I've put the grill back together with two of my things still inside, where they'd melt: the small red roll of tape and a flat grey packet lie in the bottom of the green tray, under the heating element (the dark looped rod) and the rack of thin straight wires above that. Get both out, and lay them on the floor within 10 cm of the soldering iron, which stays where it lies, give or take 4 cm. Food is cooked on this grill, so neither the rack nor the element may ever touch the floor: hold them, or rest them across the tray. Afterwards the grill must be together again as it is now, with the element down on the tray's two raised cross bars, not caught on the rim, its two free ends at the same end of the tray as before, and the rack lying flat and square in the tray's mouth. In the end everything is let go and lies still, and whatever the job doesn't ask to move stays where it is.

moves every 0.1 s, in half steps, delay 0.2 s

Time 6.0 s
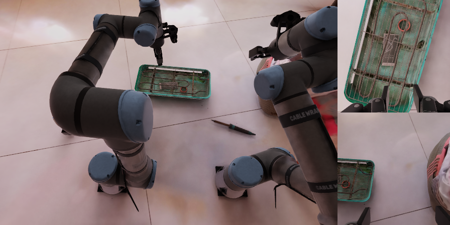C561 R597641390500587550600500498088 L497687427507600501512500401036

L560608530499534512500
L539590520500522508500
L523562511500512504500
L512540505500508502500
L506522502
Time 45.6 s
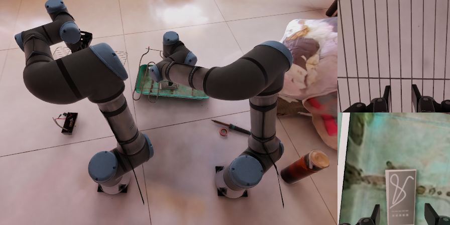C561 R508738435500600500508500400064 L390700439500600500491500400031

R500546500
R500536500
R500524500
R500516500
R500508500
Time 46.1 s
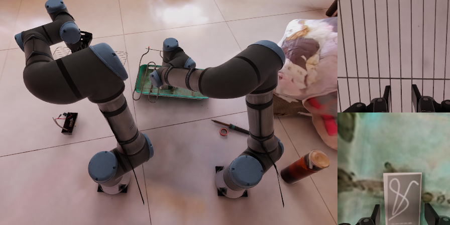C561 R508744435500600500508500400064 L390700439500600500491500400031

R500504500
hold
hold
hold
hold
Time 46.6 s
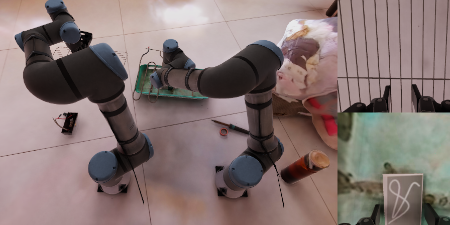C561 R508745435500600500508500400064 L390700439500600500491500400031

R500498500500500500460
R500498500500500500460
R500498500500500500460
hold
R500500500500500500460
R502496500500500500460
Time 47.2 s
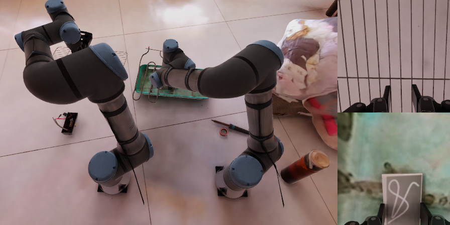C561 R508745435500600500508500400051 L390700439500600500491500400031

R502496500500500500460
R502496500
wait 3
R504486500
R510476499
R532472496
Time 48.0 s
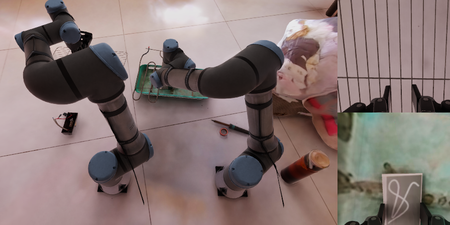C561 R508745435500600500508500400051 L390700439500600500491500400031

R554470495
R552446495
R542420495
R532386494
R526362492500502500490
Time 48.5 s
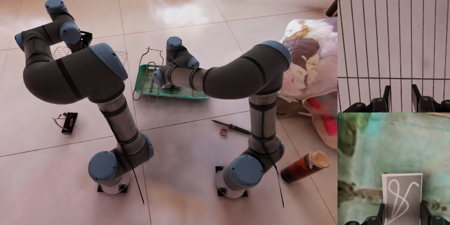C561 R514739434500600500508500400051 L390700439500600500491500400031

R541366477500506500490
R562382464500510500490
R600418438500516500490
R635448416500520500490
R664474398500524500490
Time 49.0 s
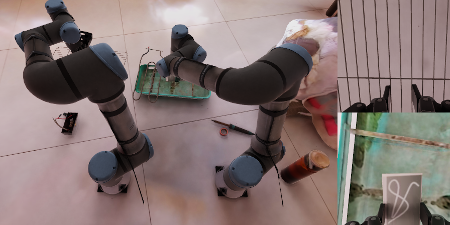C561 R520720431500600500505500400051 L390700439500600500491500400031

R681488387500528500490
R691496380500530500490
R695500376500530500490
R697502374500530500490
R699504374500530500490
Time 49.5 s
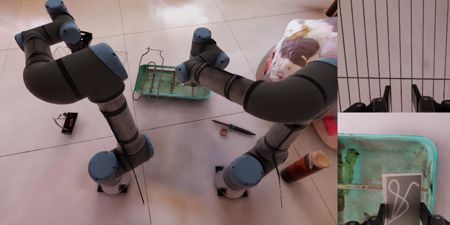C561 R546717415500600500492500400051 L390700439500600500491500400031

R695504376500530500490
R693506376500530500490
R675518387500526500490
R662530396500524500490
R637554411500520500490
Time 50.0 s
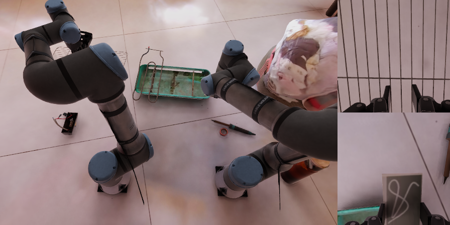C561 R576717397500600500476500403051 L390700439500600500491500400031

R616574425500518500490
R591602442500514500490
R569624454500510500490
R546628469500508500490
R529624480
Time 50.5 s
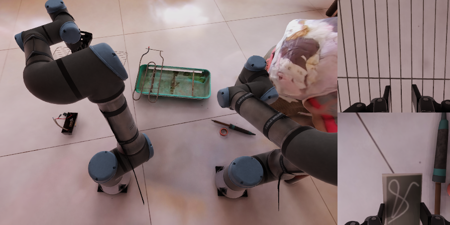C561 R594727385500600500467500406051 L390700439500600500491500400031

R517602487
R510580493
R504552496
R502532498
R500518500
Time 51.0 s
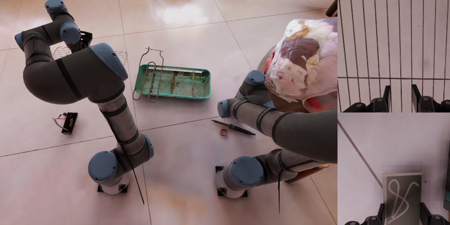C561 R598742383500600501465501406051 L390700439500600500491500400031

R500510500
R500506500
hold
hold
hold
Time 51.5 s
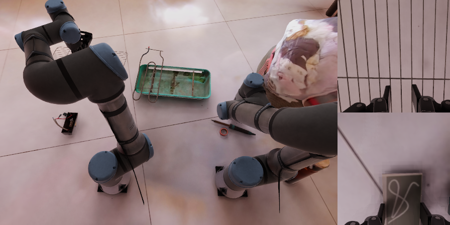C561 R598745383500600500465500406051 L390700439500600500491500400031

hold
hold
R500498500500500500514
R500498500500500500511
R500498500500500500511
R500498500500500500511
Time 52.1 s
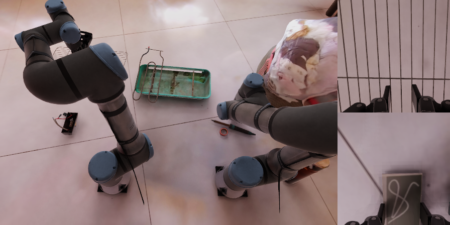C561 R598745382500600500465500406051 L390700439500600500491500400031

R500498502500500500508
hold
R500482502
R500468500
R498428500
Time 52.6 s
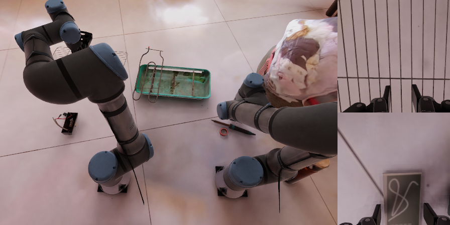C561 R598745382500600500465500406061 L390700439500600500491500400031

R498392500
R486368507500494500500
R477354511500488500500
R455364523500480500500
R438378530500472500500
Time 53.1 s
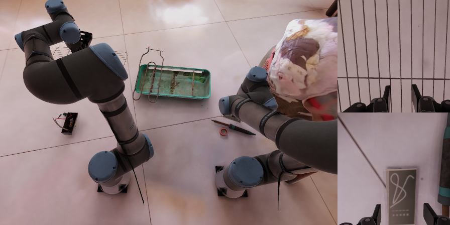C561 R597731383500600500466500406061 L390700439500600500491500400031

R414406543500462500500
R395432552500454500500
R372454566500444500500
R352472575500436500500
R339482582500430500500
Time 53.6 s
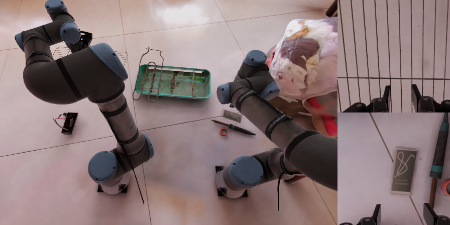C561 R586715389500600500483500401061 L390700439500600500491500400031

R331488586500428500500
R327490589500426500500
R325492589500426500500
R323494591500424500500
R323494591500424500500
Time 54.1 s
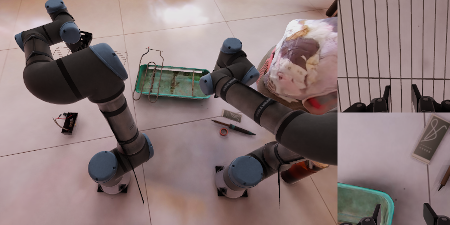C561 R562712402500600501519501402061 L390700439500600500491500400031

R323494589500424500500
R323494589500424498500
R323494589500424498500
R323494589500424498500
R323496591500426498500
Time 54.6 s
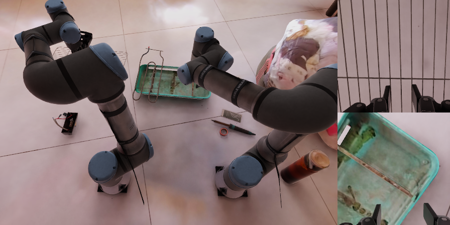C561 R536711416500600501555501417061 L390700439500600500491500400031

R323496591498426500500
R323496589498426500500
R325496589498424500500
R325496589500424500500
R327496589500424500500
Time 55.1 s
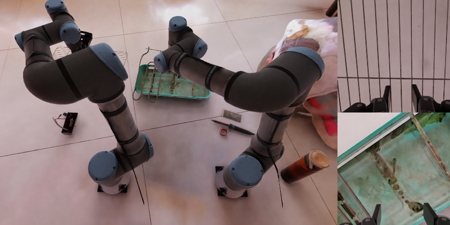C561 R509709430500600500583500444061 L390700439500600500491500400031

R341498580500432500500
R354498573500438500500
R385500557500450498500
R410502544500462498500
R442504528500474498500
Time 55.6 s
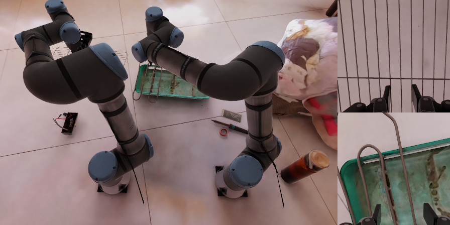C561 R486708443500600501597501476061 L390700439500600500491500400031

R463504516500484500500
R480506507498492500500
R488506503
R494506500
R496506498
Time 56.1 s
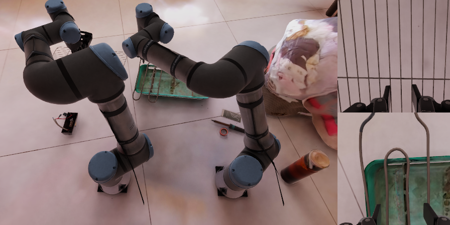C561 R479708446500600500599500487061 L390700439500600500491500400031

R498506498
R498504498
hold
hold
hold
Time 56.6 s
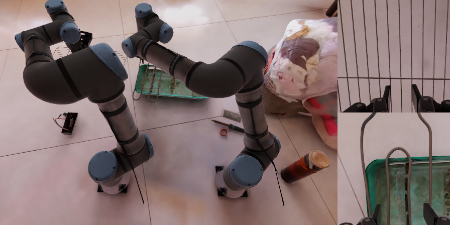C561 R478708446500600500599500487061 L390700439500600500491500400031

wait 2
R500516500
R500534500
R500574502
R498610502
R498618502
R500618500
R500596500
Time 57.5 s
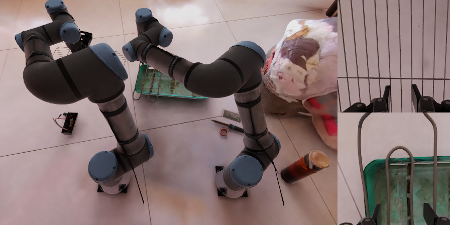C561 R478717446500600500599500487061 L390700439500600500491500400031

R502576500
R502552500
R502532500
R500518500
R500510500
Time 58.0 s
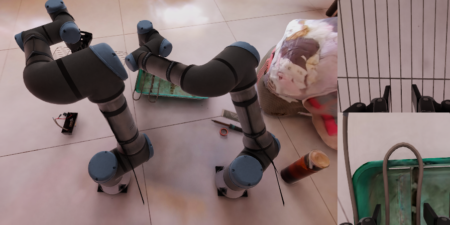C561 R478729446500600500599500487061 L390700439500600500491500400031

R500506500
hold
hold
hold
hold
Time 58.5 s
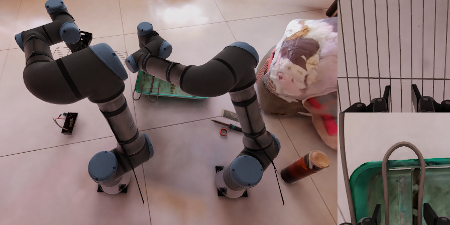C561 R478731446500600500599500487061 L390700439500600500491500400031

hold
R500498500500500500460
R500498500500500500460
R500498500500500500460
hold
R500498500500500500460
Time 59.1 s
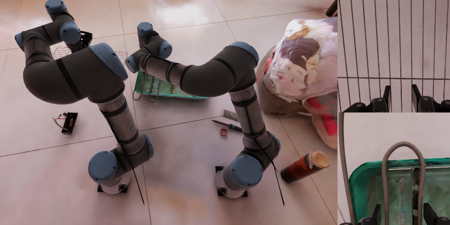C561 R478731446500600500599500487051 L390700439500600500491500400031

R500498500500500500460
R500498500500500500460
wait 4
R500482500
R500466500
R510442497502512500490
R518424495502522500490
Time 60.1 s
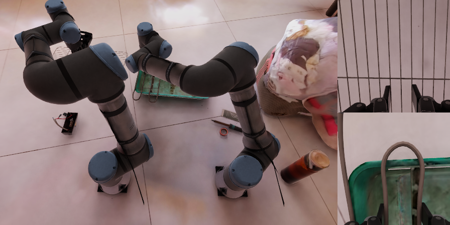C561 R478729446500600500599500487051 L390700439500600500491500400031

R541436485502550500490
R561450478500574500490
R582470471500598500490
R596486466500614500490
R604494464500624500490
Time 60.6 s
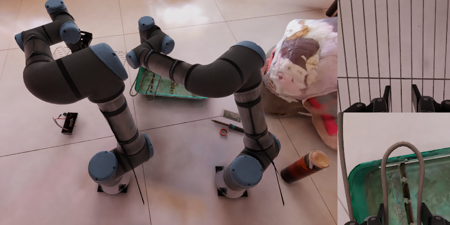C561 R484721443500600500592500460051 L390700439500600500491500400031

R608498461500630500490
R610498461500632500490
R612500461500634502490
R608500461500630502490
R606500461500626502490
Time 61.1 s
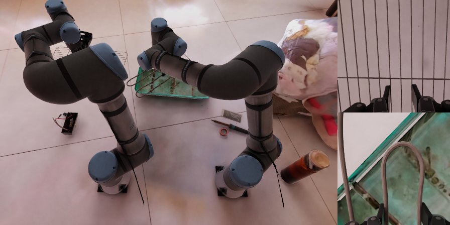C561 R499720438500600500553500415051 L390700439500600500491500400031

R590512466500608500490
R576522471500592500490
R555536481500564500490
R535546488500542500490
R522538493502524500490
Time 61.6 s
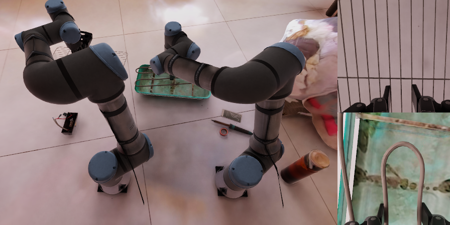C561 R512722433500600500498500400051 L390700439500600500491500400031

R512528497502512500490
R508520498500506500490
R504514500
R504510500
R502506500
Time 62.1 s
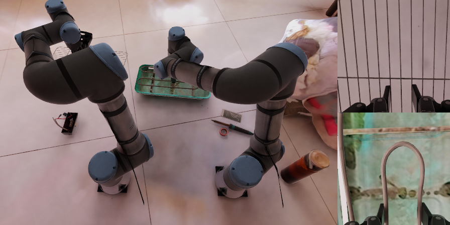C561 R515726432500600500488500401051 L390700439500600500491500400031

R502504500
hold
hold
hold
hold
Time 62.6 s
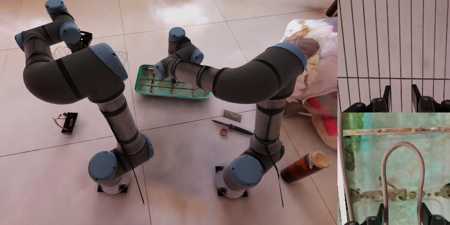C561 R515727432500600500488500401051 L390700439500600500491500400031

R500512498
R500526498502500502490
R500540498
R498550498
R498548498
R498544498
R498530500
R498520500
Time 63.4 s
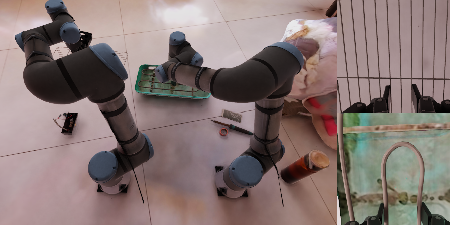C561 R515733432499600501488501401051 L390700439500600500491500400031

R498510500
R498504500
hold
hold
hold
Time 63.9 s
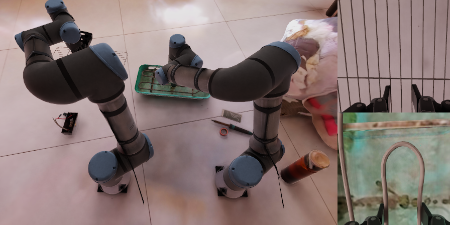C561 R515736432499600501487501401051 L390700439500600500491500400031

R500500498500500500514
R500500498500500500513
R500500500500500500513
R500498500500500500513
R500498500500500500510
hold
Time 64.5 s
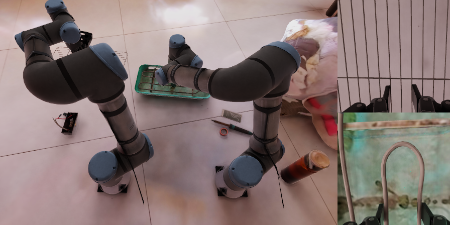C561 R515736432499600501488501401065 L390700439500600500491500400031

R500482500
R500464500
R500418500 L516500499
R500376500 L532500498
R508342498502494498500 L572500496
R516318493502490496500 L608500495
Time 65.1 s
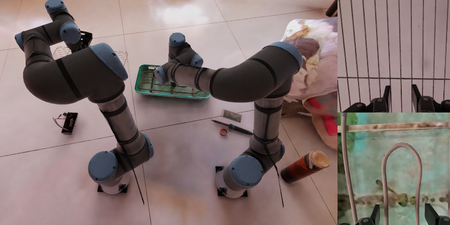C561 R515730432499600500488500401065 L390700439500600500491500400031

R531316486502480494500 L648500493
R543318479500474492500 L678502491
R560332472499466490500 L698502488
R572346468501458488500 L710502487
R590364458501448484500 L716502487
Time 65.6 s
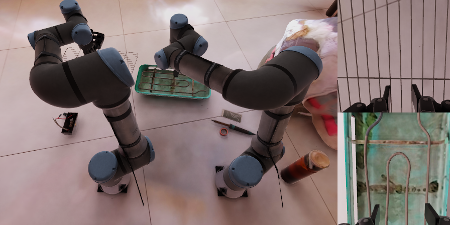C561 R518704430502600501496501400065 L410701438500600500491500400031

R603378454503440482500 L720502487
R619394447505432478500 L720502487
R631406440507424476500 L721502484
R642416435509420475500 L721502484
R648422433511416475500 L721502484
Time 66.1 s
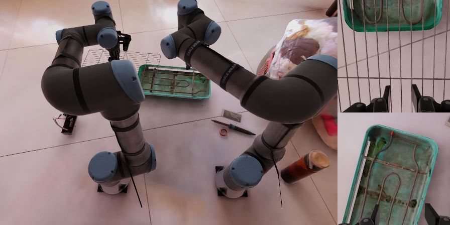C561 R533685424511599504526501403065 L442701437500600500491500400031

R650424431515414475500 L721502484
R652426431517412475500 L720502487
R652426431519410477500 L712504489
R652426431521410479500 L702504488
R650426431523410481500 L680516489
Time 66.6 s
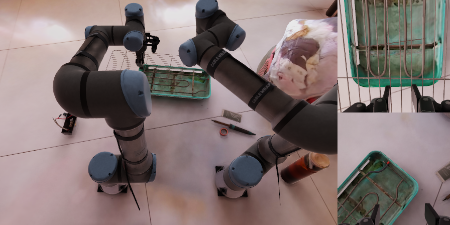C561 R555673413518597517565501424065 L476701435500600500491500400031

R650426431523410483500 L662526490
R648428431525412484500 L634548492
R648428431527412486500 L612566493
R636434438525420490500 L584586495
R623438442524426493500 L560600496
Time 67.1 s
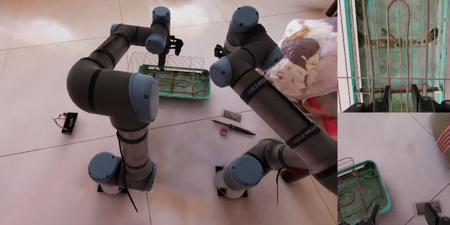C561 R577662403514592537593501462065 L500705433500600500491500400031

R597450454520442495500 L538594496
R576462463516454497500 L522582499
R549474475512470497500 L512556499
R529486484506482498500 L506536500
R515492491504490500500 L502520498
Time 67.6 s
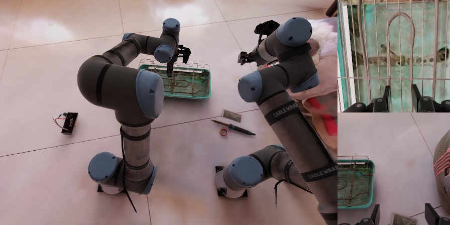C561 R593654396502587549600501494065 L507718433500600500491500400031

R508496496 L502510498
R504498498 L500506498
hold
hold
hold
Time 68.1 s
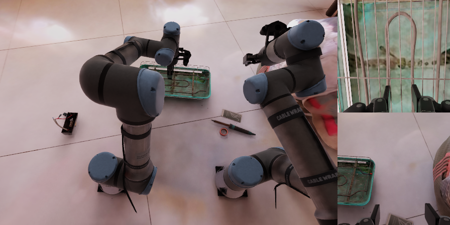C561 R595653395500587550600501499065 L508720433500600500491500400031

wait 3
L500510500502502500490
L500520500
L500530500
L500534500
L500532500
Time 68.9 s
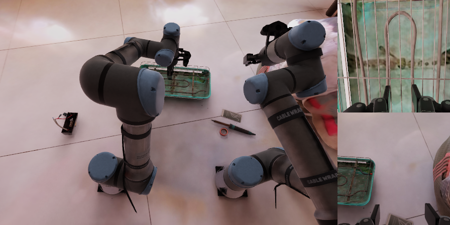C561 R595653394500586550600501499065 L508722433500600500491500400031

L500530500
L500522500
L500514500
L500508500
L500504500
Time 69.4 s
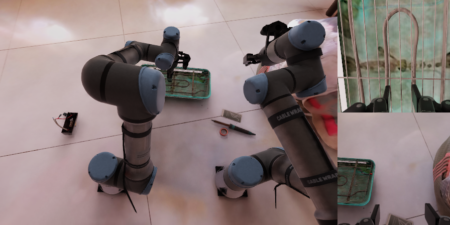C561 R595653395500587550600501499065 L508726433500600501491501400031

hold
hold
hold
L500498500500500498514
L500498500500500498506
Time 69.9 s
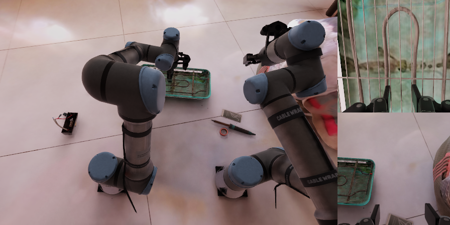C561 R595653395500587550600501499065 L508727433500600501490501400031

L500498500500500498506
L500498502500500500506
hold
hold
L500482500
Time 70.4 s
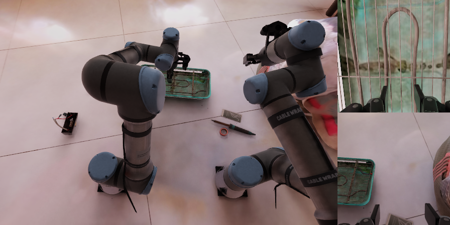C561 R595653395500587550600501499065 L508727433500600500490500400037

L500468500
L502430500
L502394500
L502356500
L502328500
